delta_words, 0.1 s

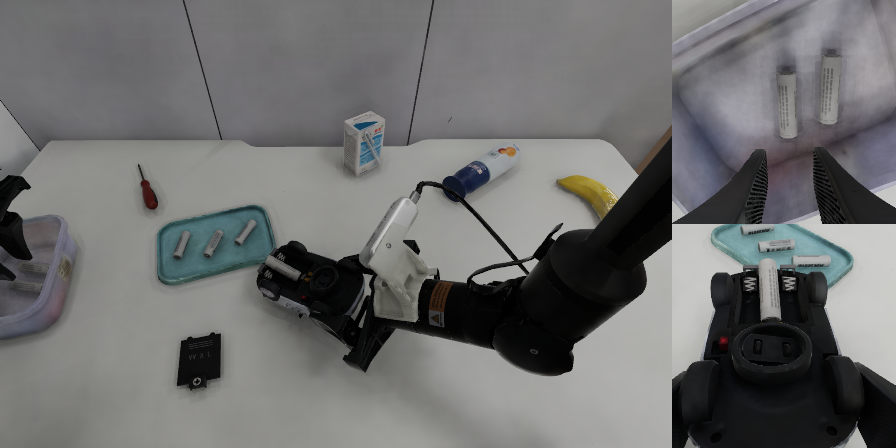R 4 398 240, -75 49 44, 46 -8 88, 80. L -426 395 279, 0 100 1, 13 -1 99, 26. Camera 465, 0 75 66, 100 -1 0

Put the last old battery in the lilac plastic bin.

R close 41 L right 53 up 38 away 4 tipnear 1 cw 4 tipright 1 open 1
